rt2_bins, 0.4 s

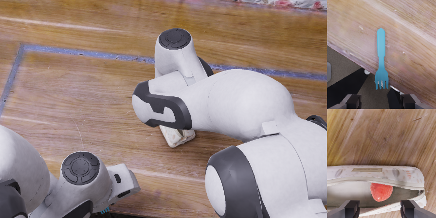R 581 13 79, -2 -1 -100, -89 -45 2, 47. L 292 152 63, 3 0 -100, 52 -85 2, 43. Camera 23 -36 1112, 46 6 -88, 13 -99 0

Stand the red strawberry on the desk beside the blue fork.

0 127 128 113 128 128 128 96 128 128 110 128 128 129 117
